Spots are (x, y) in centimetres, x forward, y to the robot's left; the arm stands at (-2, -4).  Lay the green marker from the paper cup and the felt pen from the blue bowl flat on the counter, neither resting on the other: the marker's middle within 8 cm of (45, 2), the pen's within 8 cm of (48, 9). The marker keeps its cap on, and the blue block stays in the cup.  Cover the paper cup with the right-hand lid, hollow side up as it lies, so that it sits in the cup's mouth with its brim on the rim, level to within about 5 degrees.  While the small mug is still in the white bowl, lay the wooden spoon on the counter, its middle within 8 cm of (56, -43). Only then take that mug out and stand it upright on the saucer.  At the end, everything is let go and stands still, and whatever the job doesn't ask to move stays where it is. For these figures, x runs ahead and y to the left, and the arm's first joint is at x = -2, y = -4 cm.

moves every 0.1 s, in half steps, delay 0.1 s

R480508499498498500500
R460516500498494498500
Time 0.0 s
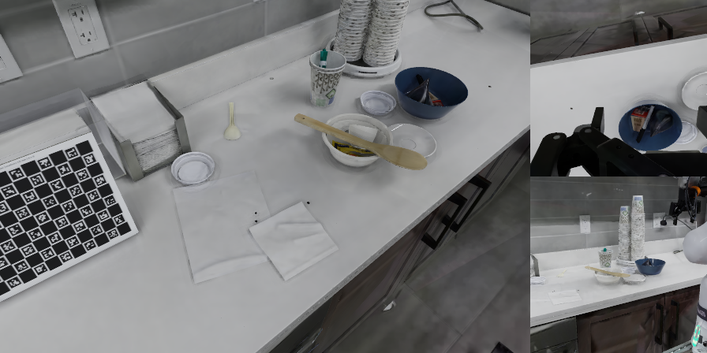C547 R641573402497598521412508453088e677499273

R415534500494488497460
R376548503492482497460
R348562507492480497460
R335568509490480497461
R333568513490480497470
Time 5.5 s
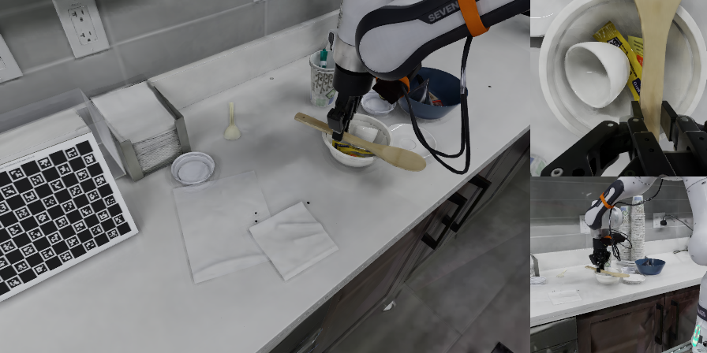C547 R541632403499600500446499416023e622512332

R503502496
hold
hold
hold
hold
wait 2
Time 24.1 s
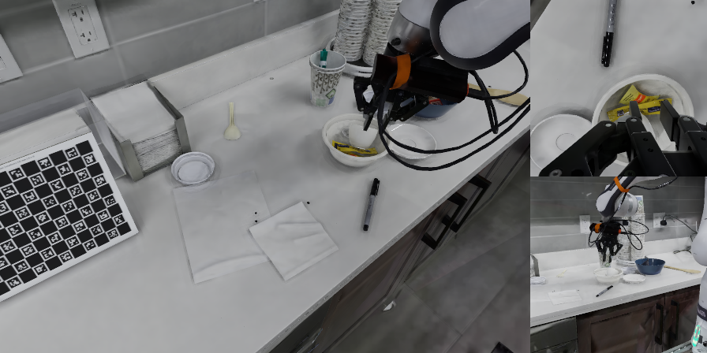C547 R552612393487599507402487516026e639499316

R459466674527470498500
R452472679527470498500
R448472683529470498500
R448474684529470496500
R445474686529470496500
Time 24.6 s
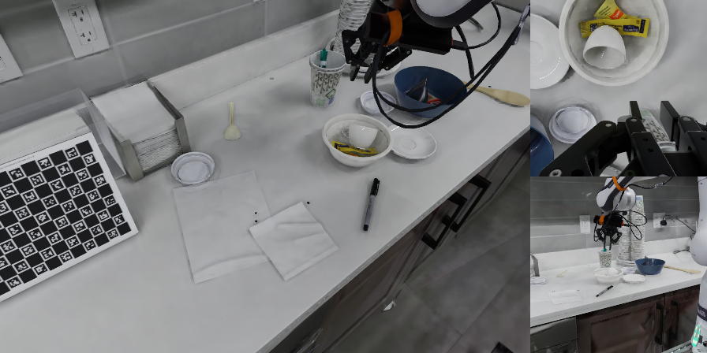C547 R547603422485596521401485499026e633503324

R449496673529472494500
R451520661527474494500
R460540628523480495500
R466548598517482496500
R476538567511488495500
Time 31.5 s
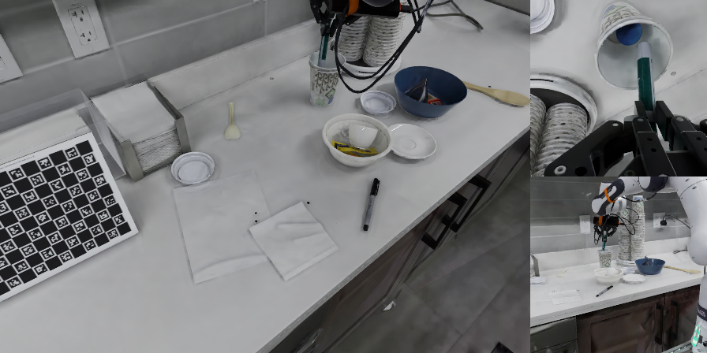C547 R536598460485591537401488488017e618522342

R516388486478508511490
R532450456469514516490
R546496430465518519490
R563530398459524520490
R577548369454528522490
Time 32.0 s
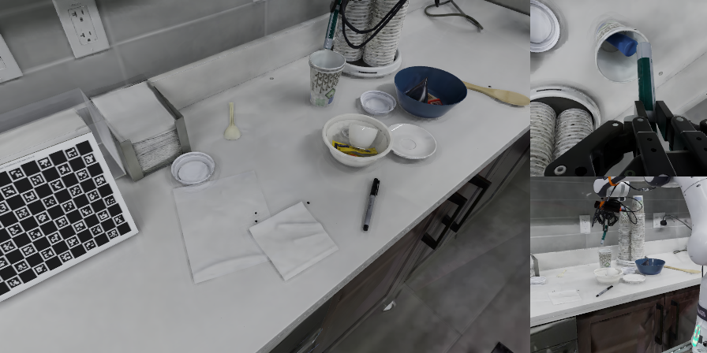C547 R539587453480595525402479499017e623516340

R583550352453530522490
R587546345453532522490
R589544345453532520490
R587544345453532518490
R584544348451532515490
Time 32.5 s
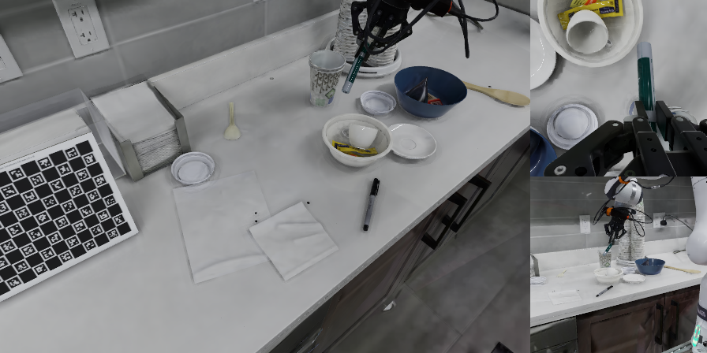C547 R552602428471596498407472526017e633507332

R582544348452532513490
R582544350450532511490
R580542352448530511490
R577546355448530509490
R572550361449528507490
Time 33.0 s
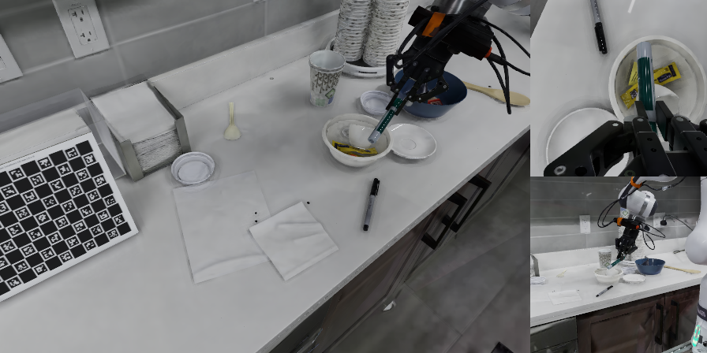C547 R567617401462589474417480553017e641501325

R566556374449526505490
R561560385449526505490
R541562423463518505490
R524564457475512505490
R506554489489504505490
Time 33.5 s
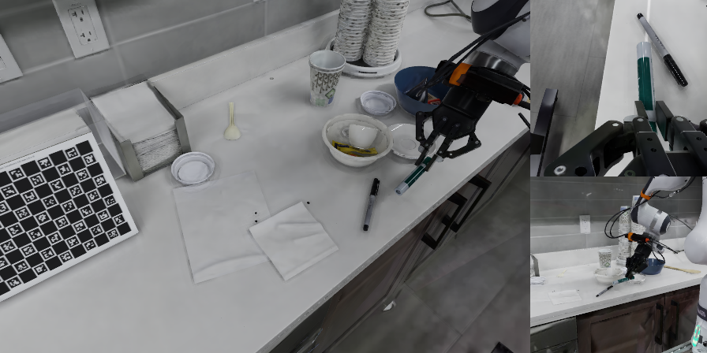C547 R580632377455577455428499570016e644500325

R493542507497500506490
R489532521501498506490
R486522524503498507490
R486510526505496507490
R484500528505496507490
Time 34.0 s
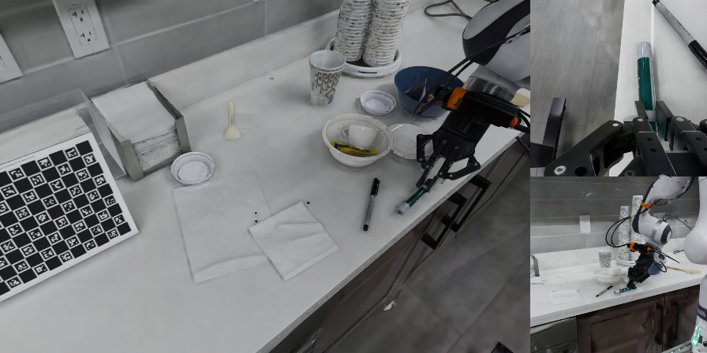C547 R582641373454575452430503571016e641503330

R486502528505496505490
R486502528505496505490
R486502528505496505518
R486502528505496505518
R488502527503498505518
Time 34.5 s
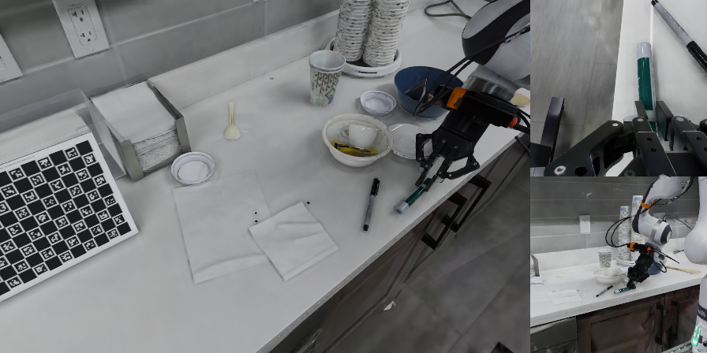C547 R581642374454575452429502571025e641504331

R489498519501498504510
R494494511
R497492504
R498490498
R499492494
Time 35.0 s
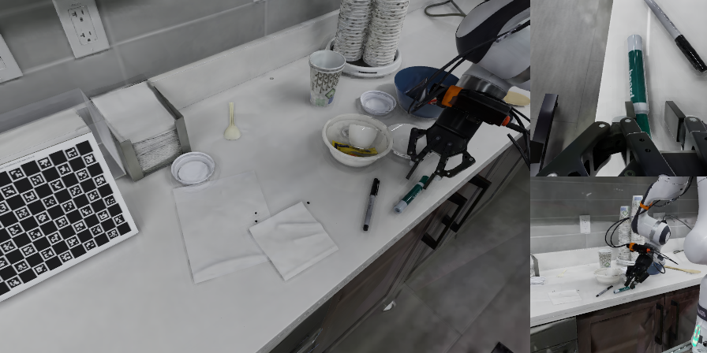C547 R580642378454575453429500570035e640505333

R501492492
R501492492
R503492494
R503494496
R502494498
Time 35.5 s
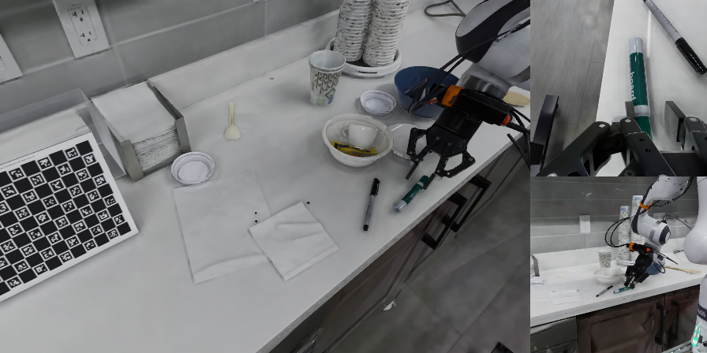C547 R579642377453574452428500570035e640505333

R502494498
R502496498
R502496498
hold
R503500496
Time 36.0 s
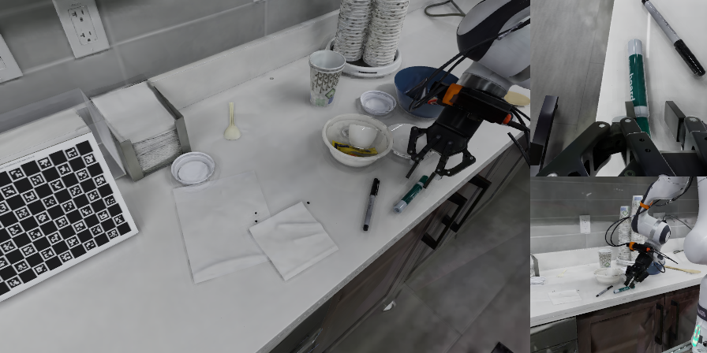C547 R579641377453574452428500570035e640505332

R503502496
R503502496
hold
hold
hold
hold
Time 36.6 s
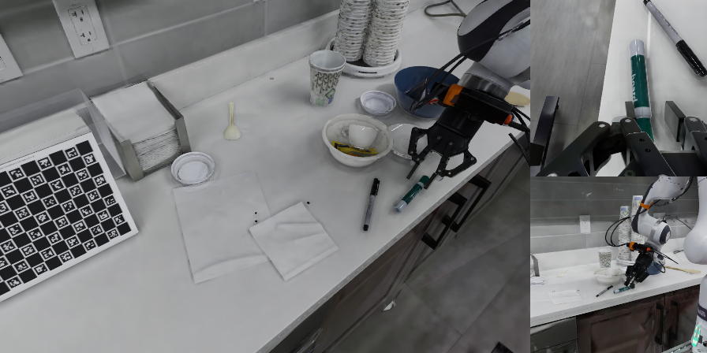C547 R580641377453574452428500570035e641504331

hold
R500480502
R500462500
R500432512510512485500
R501408524518522472500
R500408561532534456492
R497414592542544447492
R493442624548550446494
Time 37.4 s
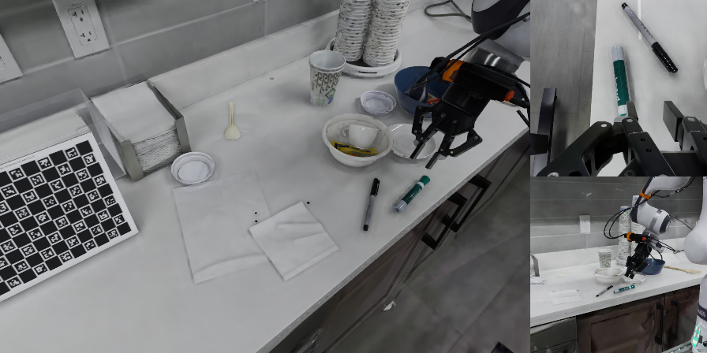C547 R579630384458583464437502578029e645500323

R489468648551554451500
R485490665553556457500
R479500677554558461500
R474504672551554467500
R469508665548548472500
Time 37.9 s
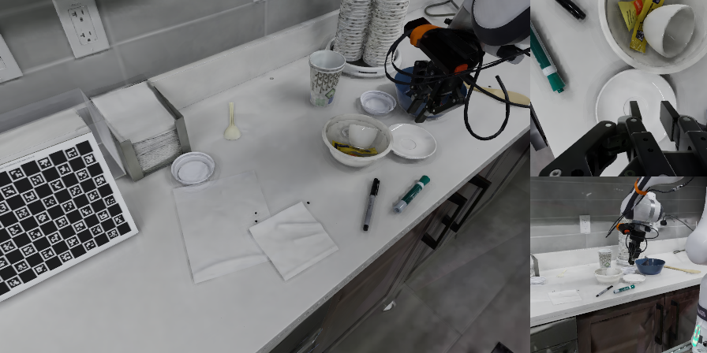C547 R580621409481598506468488594026e645498318

R469512635539536481500
R470514609530526488500
R474516573519516493500
R477512547511508495500
R479510531507502497500
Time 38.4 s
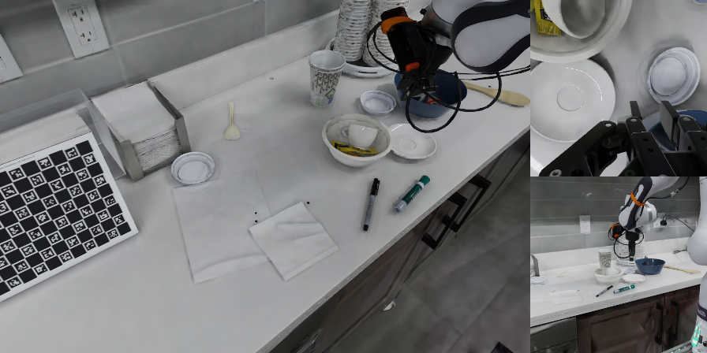C547 R578621428494596528486472595026e639501324

R481508524507498497500
R481508520507496497500
R481510518505496497500
R482510516
R488510512
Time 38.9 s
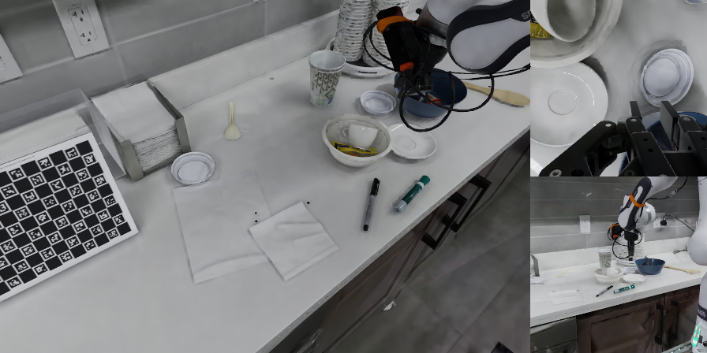C547 R577621430495595530486470594026e637502325

R495506509
R499502506
hold
R502496498
R503496496
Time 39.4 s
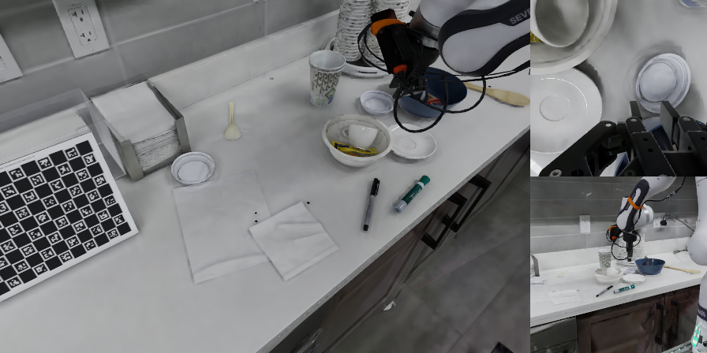C547 R576622432495595531486469594026e635504327

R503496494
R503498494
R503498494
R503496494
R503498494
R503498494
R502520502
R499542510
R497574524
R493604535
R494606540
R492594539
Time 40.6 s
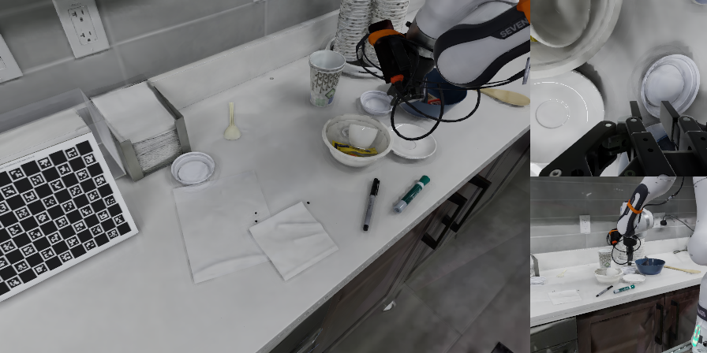C547 R576630432496595531485469594026e633506330

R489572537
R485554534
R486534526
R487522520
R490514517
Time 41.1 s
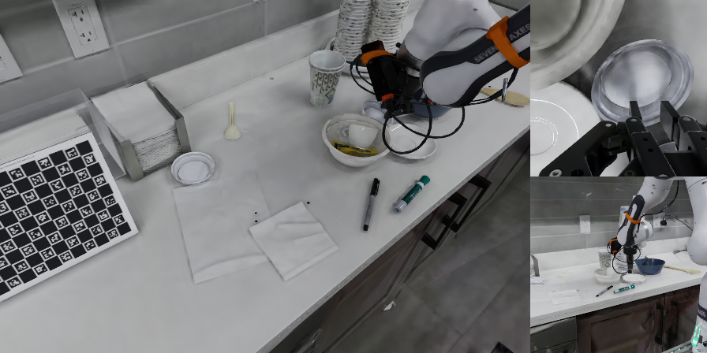C547 R576641436497595531485469594026e628512336

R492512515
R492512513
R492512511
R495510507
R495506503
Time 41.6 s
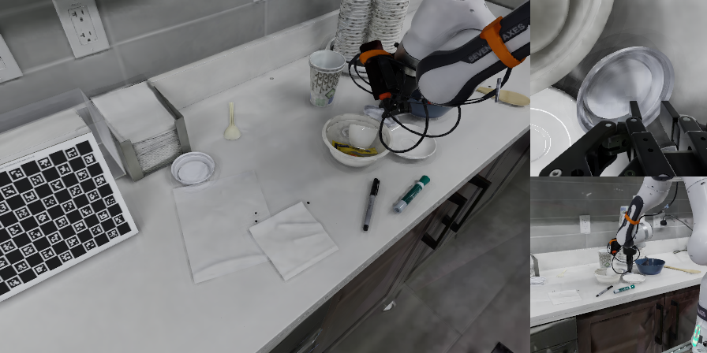C547 R575641438496595531486469594026e627513338

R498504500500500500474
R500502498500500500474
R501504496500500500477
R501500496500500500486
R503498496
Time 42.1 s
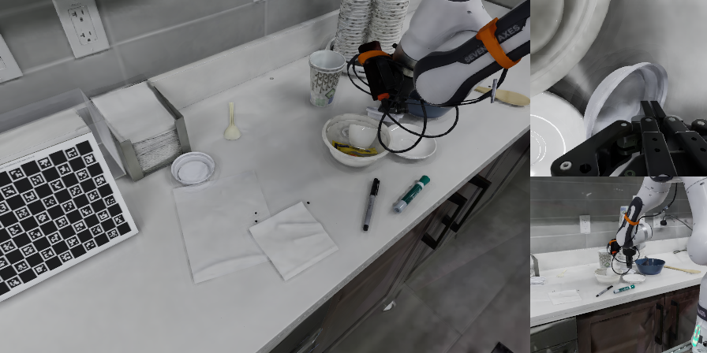C547 R574642438495595531486469594002e626514338

R503498496
R503498496
R503498496
R503498496
R503498496
R503498496
R503498496
R503498496
R503498496
R503498496
R503498496
R503498496
R501498496
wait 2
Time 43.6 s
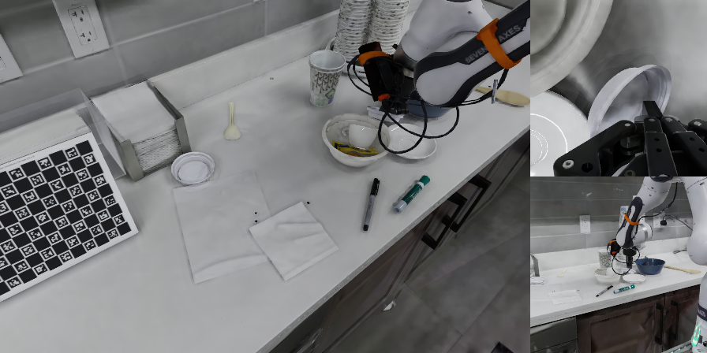C547 R575643438495595530486469594000e626513338

hold
hold
R498496502
R498496502
hold
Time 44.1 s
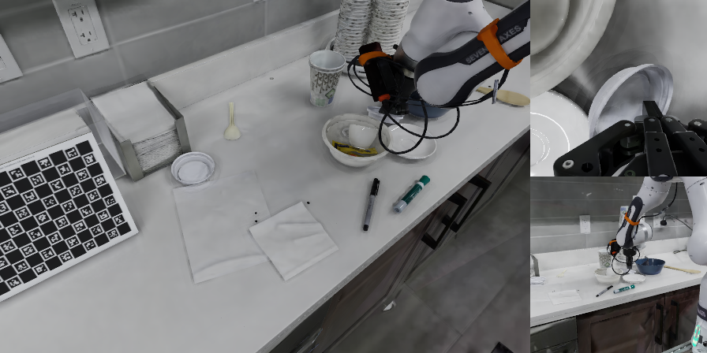C547 R575642438495595530486469594000e626513338

hold
hold
hold
hold
R502480502
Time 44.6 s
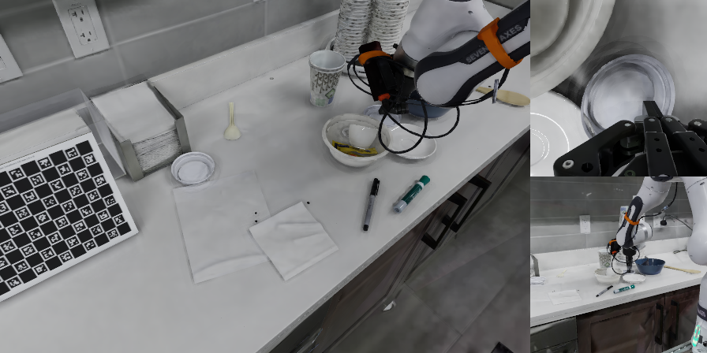C547 R575642438495595531486469594000e627513338

R502460502
R499454506490504499500
R501456508480506499500
R497462518454512500526
R492470531431518500526
R487478547419522501523
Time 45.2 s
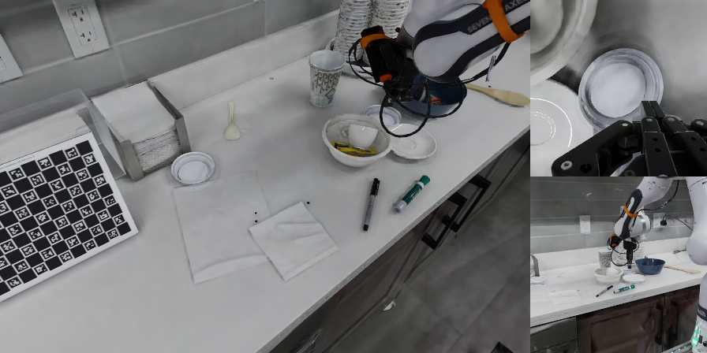C547 R576635437497598519491481598008e629512338

R479490560423520499514
R475512559439514500505
R470526556451510501500
R469526550460508500500
R474524539471506502500
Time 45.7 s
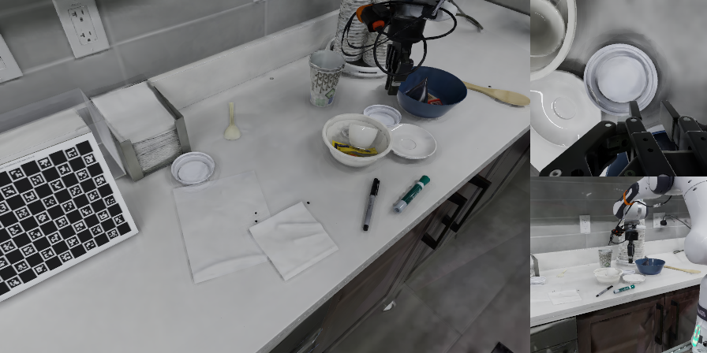C547 R576629441500597476504524597026e627526353

R481520534484504502500
R486516526492504503500
R489512519493504503500
R492508513493504503500
R494508511495504503500
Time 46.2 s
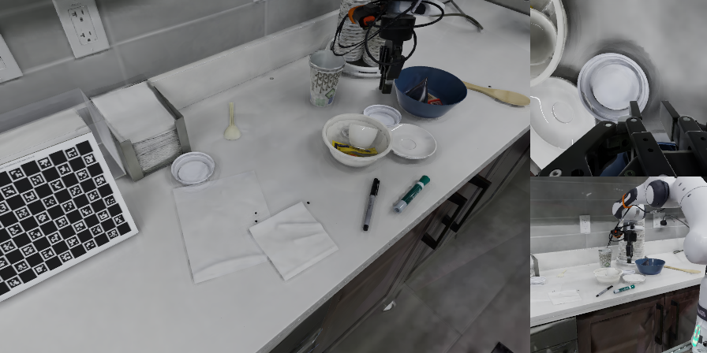C547 R574631444500596470504530595026e625537360

R496508514
R496504514
R495496507
R495492503
R496492499
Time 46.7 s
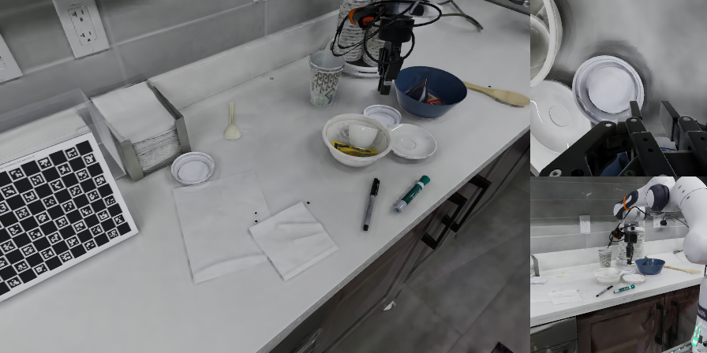C547 R574633446498595469505531595026e626540362

R498496498
hold
R503500496
R503500496
R503500496
R503500496
R503500496
R503500496
R503500496
R505500497
R504498499
R504498501
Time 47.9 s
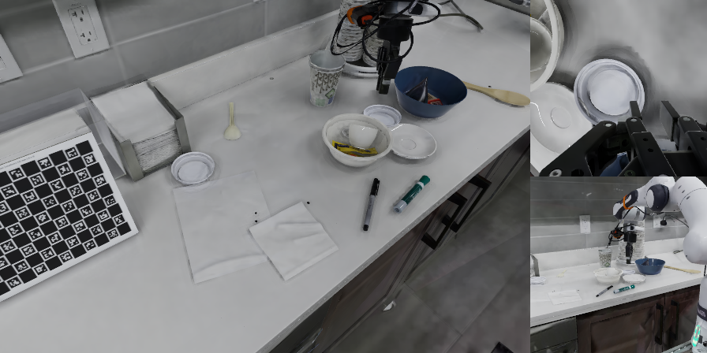C547 R573632446498595469505531595026e625540362

R504496501
R502496500
hold
hold
hold
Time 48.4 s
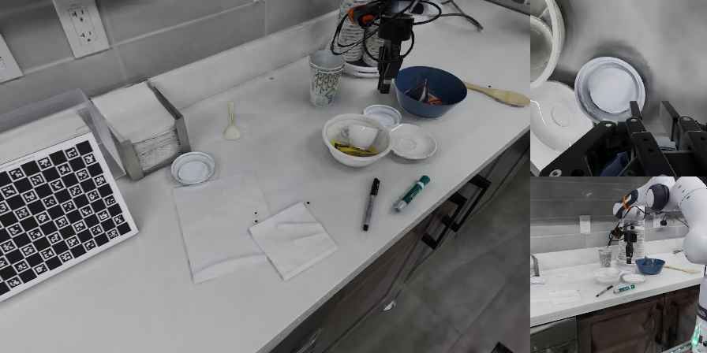C547 R574631445498595469505531595026e626540361

hold
hold
hold
hold
hold
hold
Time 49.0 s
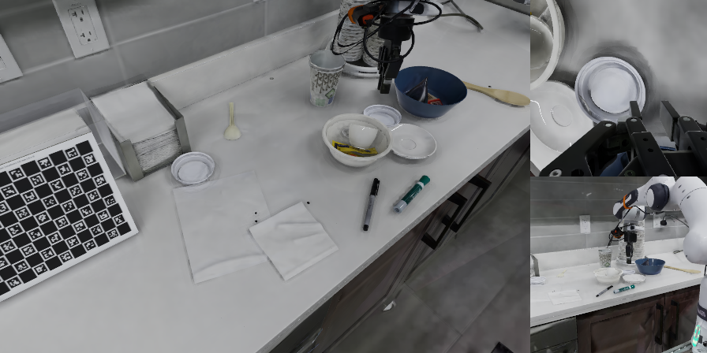C547 R574632445498595469506531595026e625539361

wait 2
R499520494498500500500
R498540488496500499500
R498552484
R496558483
R494552487
R493544489
R493530493
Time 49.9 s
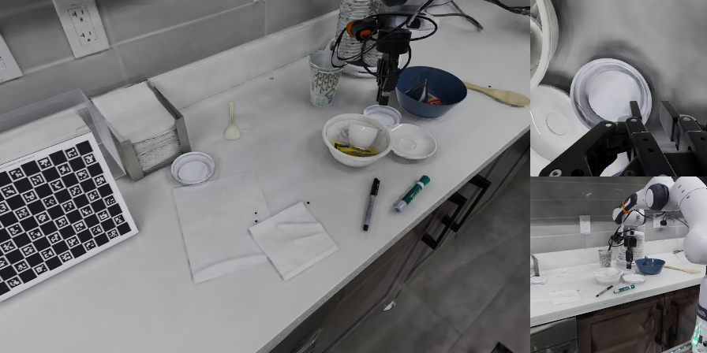C547 R574639443499595468506532595026e625539361

R494518497
R494510501
R493506503
R493504503
R493504503
R493504503
R495504503
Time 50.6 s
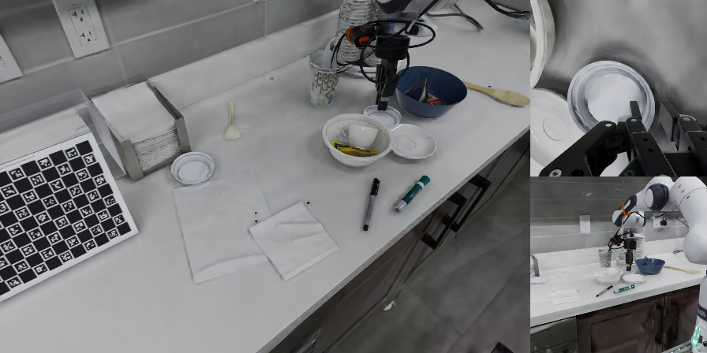C547 R574642442499595468506532595026e625540361

R495506503498500502474
R497504504498500502474
R497504506498498502478
R499500506498498500487
R501500504498500500491
